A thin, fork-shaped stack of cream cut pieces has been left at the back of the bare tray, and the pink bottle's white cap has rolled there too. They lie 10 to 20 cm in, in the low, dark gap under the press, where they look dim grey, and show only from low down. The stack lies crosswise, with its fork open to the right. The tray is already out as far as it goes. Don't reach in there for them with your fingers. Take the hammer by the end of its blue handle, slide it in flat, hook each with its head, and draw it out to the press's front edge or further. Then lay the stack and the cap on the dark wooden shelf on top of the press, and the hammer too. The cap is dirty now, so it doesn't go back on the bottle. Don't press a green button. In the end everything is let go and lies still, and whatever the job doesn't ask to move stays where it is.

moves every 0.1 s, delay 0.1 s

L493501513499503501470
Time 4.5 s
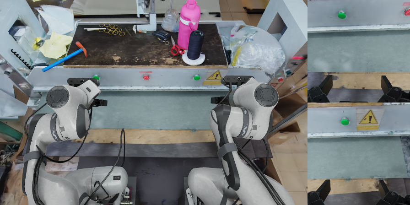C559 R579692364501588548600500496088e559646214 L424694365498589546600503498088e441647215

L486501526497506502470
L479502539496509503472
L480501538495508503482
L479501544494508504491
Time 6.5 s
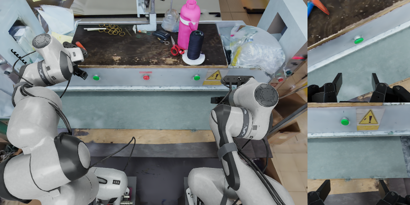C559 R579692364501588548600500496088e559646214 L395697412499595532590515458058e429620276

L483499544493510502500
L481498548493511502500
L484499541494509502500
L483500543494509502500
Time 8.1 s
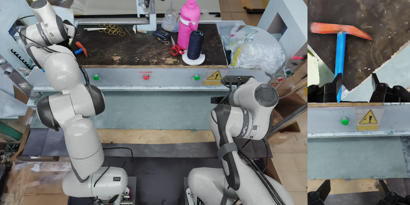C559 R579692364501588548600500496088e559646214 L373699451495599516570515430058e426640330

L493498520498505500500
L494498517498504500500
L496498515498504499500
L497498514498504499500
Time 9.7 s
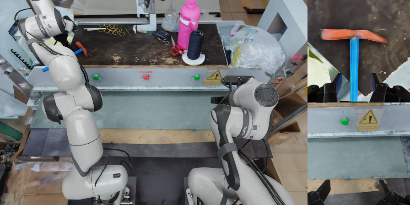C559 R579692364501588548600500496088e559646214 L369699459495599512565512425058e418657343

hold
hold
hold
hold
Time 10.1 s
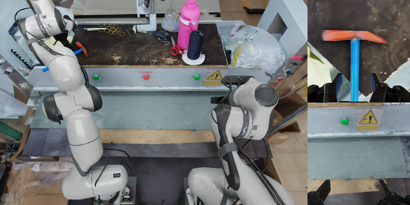C559 R579692364501588548600500496088e559646214 L369698460495599513565513425058e418657343

hold
L497510502
L495518504500501500500
L493524506
L493525508
L494519508
L496515507
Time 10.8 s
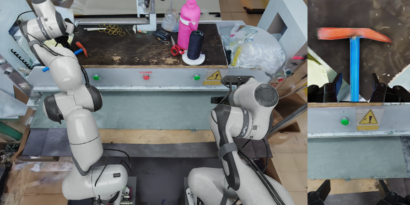C559 R579692364501588548600500496088e559646214 L368704460496599511564511424058e417659344

L498512506
L499510505
L499511505
L499511504
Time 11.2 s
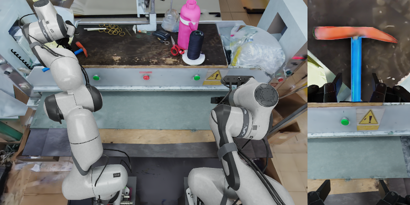C559 R579692364501588548600500496088e559646214 L367708461496599511564511424058e417660345

L499511504
L500510504
L500507503
L500505503
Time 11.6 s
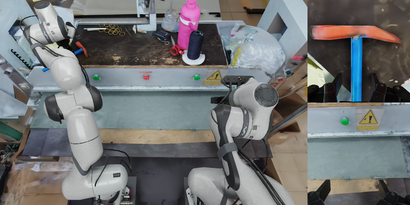C559 R579692364501588548600500496088e559646214 L367710462496599511564511424058e417660345

L500503503
L501502503
L501502503
L501502503
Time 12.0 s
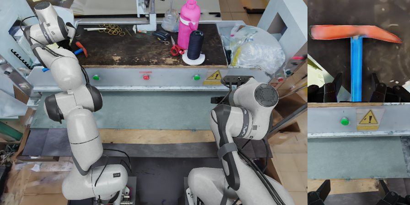C559 R579692364501588548600500496088e559646214 L367711462496599512564511424058e417660345

L501501501
hold
L502499498
L501499497
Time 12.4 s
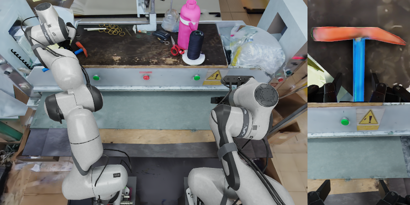C559 R579692364501588548600500496088e559646214 L367712463495599513564513424058e417660345

L501499497
L500499497
L499499498
L499499499
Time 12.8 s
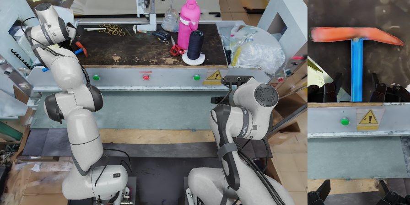C559 R579692364501588548600500496088e559646214 L367712463496599513564513424058e418659344

L498499500
hold
hold
L499499500500501501460
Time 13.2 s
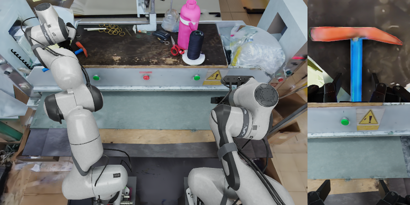C559 R579692364501588548600500496088e559646214 L367712462496599513564512424058e418659344

L499499500500501501460
L499499500500501501460
L499500500500500501460
L499501500500500500463
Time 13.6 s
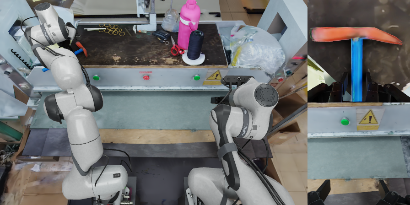C559 R579692364501588548600500496088e559646214 L367711463496599513563513424032e418658344

L499501500499500500473
L499501500499500500480
L499501500499500500480
L499501500499500500480
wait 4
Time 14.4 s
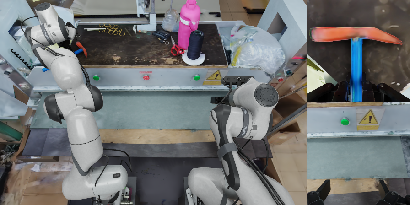C559 R579692364501588548600500496088e559646214 L367711463496599513563513424020e418659344

hold
hold
hold
hold
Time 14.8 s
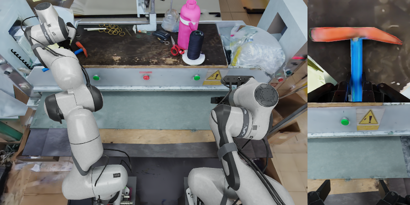C559 R579692364501588548600500496088e559646214 L367711463496599512563512424020e418660345

hold
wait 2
L505484491501498500490
L510468482
L522467473501494500490
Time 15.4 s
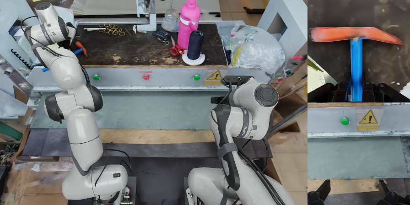C559 R579692364501588548600500496088e559646214 L367711462495599512563512424020e418659344

L535467466501490500490
L546471462501488500490
L540478468502491499490
L540484466503490499490
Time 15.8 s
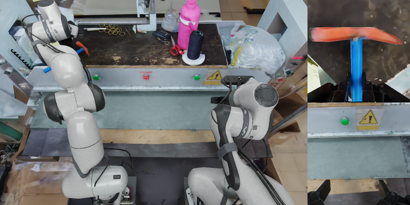C559 R579692364501588548600500496088e559646214 L374705457493599510569511429020e423650339

L538489464504489499490
L539491461504487499490
L534490466504490499490
L536489465504490499490
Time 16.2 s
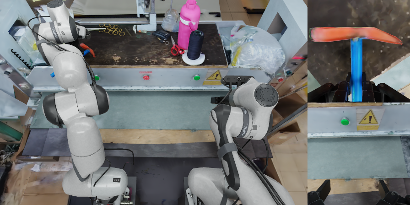C559 R579692364501588548600500496088e559646214 L384704450492599508576512436020e430640331

L538489464504489499490
L541490461504487499490
L534490467505490499490
L536490466505490498490
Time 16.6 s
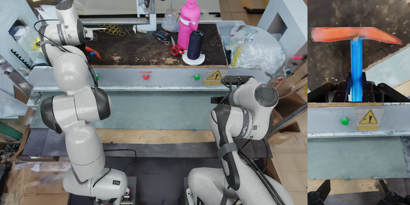C559 R579692364501588548600500496088e559646214 L394704443490599507583512445020e434634323

L537491465505489498490
L540492462505487498490
L534492468505490499490
L537492468505490498490
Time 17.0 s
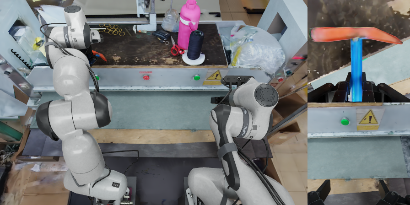C559 R579692364501588548600500496088e559646214 L404703436489599506588512455020e436629315

L539492467505489498490
L543493464505488498490
L536493470505491498490
L538493468505491498490
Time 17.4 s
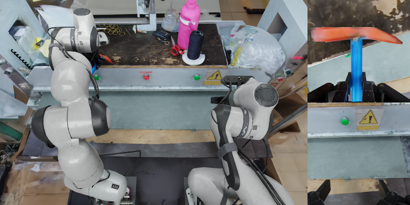C559 R579692364501588548600500496088e559646214 L413703430487599504593513466020e437625308

L538493467505490498490
L542494464505489498490
L536494469505491498490
L537494467504491498490
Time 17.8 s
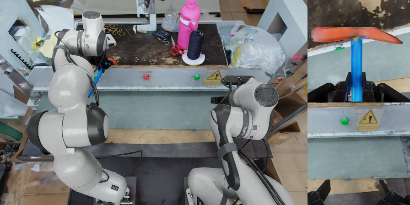C559 R579692364501588548600500496088e559646214 L423702423486599504596514476020e437623301

L538494465504490497490
L541494462503489497490
L534494466503491498490
L535497465503491498490
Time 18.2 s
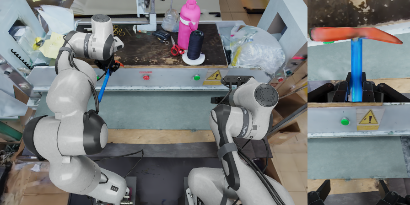C559 R579692364501588548600500496088e559646214 L434702417486599504598514487020e437621295

L537500465503491498490
L542504462502490498490
L534502467502492498490
L533510472502493498490
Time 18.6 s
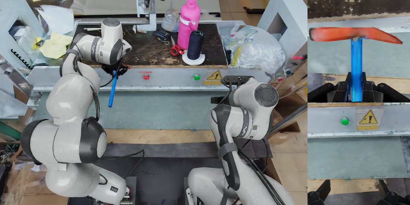C559 R579692364501588548600500496088e559646214 L444703411486599503599514497020e438620291

L531517476502494498490
L533525478502494498490
L528521483503496498490
L527525488504497498490
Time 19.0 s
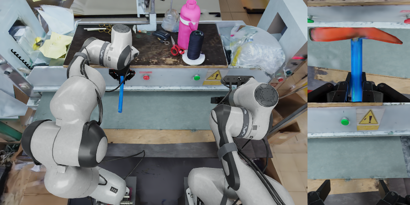C559 R579692364501588548600500496088e559646214 L452709406485599501599515504020e438620290

L527530493504498498490
L528536496504498498490
L523530496503498498490
L525532497503498498490
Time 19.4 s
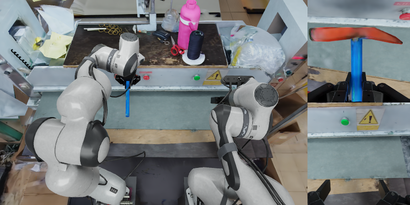C559 R579692364501588548600500496088e559646214 L459718405485599501599515507020e440621292

L526533497503498497490
L529536497504498497490
L525528496503499497490
L526529495503498497490
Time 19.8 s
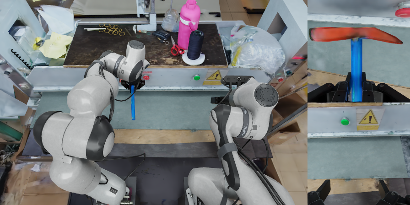C559 R579692364501588548600500496088e559646214 L465729405484599501598516509021e443622297

L527530496503498497490
L530534496503497497490
L525527495503498497490
L526530495503498497490
